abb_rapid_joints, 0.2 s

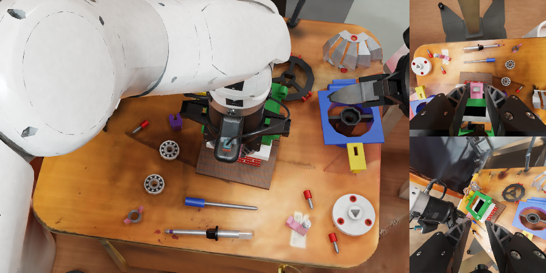R joints -21 -24 -3 -87 102 40 24, 436 -179 228, 20 74 -65, 34 -67 -66, 30. L joints -10 -100 59 -65 -6 -38 -32, 410 -31 134, -9 2 -100, 22 97 0, 24. Camera 95 19 924, 39 -1 -92, -2 -100 0
T_ROB_R: MoveAbsJ [-21.4,-24.1,-2.8,-86.9,101.8,40.1,24.3], vmax, fine, tool0;
T_ROB_R: g_MoveTo 30.2;
T_ROB_L: MoveAbsJ [-9.6,-100.4,59.0,-65.2,-6.0,-38.2,-32.3], vmax, fine, tool0;
T_ROB_L: g_MoveTo 23.8;

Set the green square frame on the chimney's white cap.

T_ROB_R: g_MoveTo 30.8;
T_ROB_L: MoveAbsJ [-8.9,-101.2,58.9,-63.7,-4.6,-39.7,-31.7], vmax, fine, tool0;
T_ROB_L: g_MoveTo 0.0;
